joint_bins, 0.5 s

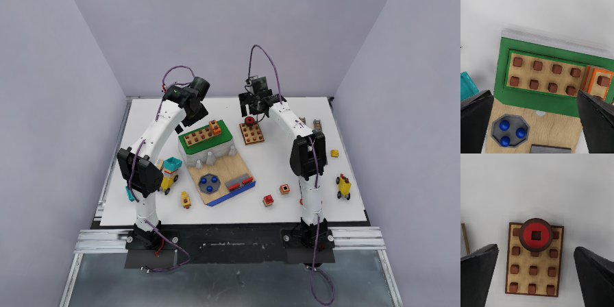R joints 21 129 117 -33 4 3, 549 -105 137, 69 20 -70, 27 -96 0, 76. L joints -25 113 121 -76 -29 -61, 404 165 225, 50 30 -81, 62 -78 10, 88. Camera -173 14 950, 51 -2 -86, -1 -100 1

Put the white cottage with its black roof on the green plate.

128 128 128 128 128 128 214 172 99 105 120 170 129 248
